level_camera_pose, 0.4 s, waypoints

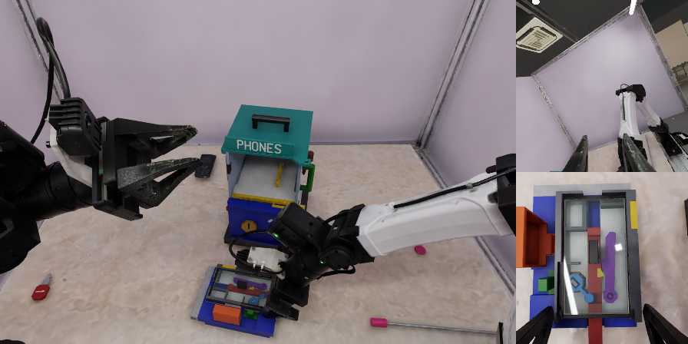R 31 624 359, -47 88 9, 21 1 98, 92. L -74 205 280, 94 -33 5, 20 43 -88, 34. Camera 664, 0 65 76, 100 0 0
R508656340453588509521501598092 L481551320594467505520543412034

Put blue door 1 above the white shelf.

R507656340452587510520501598093
